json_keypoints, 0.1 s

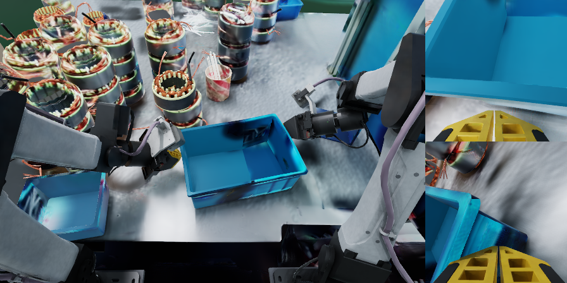R 364 -202 65, 23 83 -52, 52 -55 -65, 0. L 295 76 52, 37 -73 -58, -92 -36 -14, 0. Camera -81 -1 569, 63 -2 -77, -2 -100 1
{"right": {"points": [336.5, -300.8, 127.2, 358.5, -196.1, 71.9, 368.9, -207.1, 58.8]}, "left": {"points": [250.4, 162.9, 121.6, 285.8, 72.0, 50.9, 304.2, 79.2, 53.8]}}

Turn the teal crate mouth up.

{"right": {"points": [331.6, -289.8, 114.7, 347.6, -184.3, 58.8, 357.8, -194.9, 45.2]}, "left": {"points": [255.1, 161.8, 123.3, 292.9, 71.8, 52.8, 311.5, 79.2, 56.3]}}
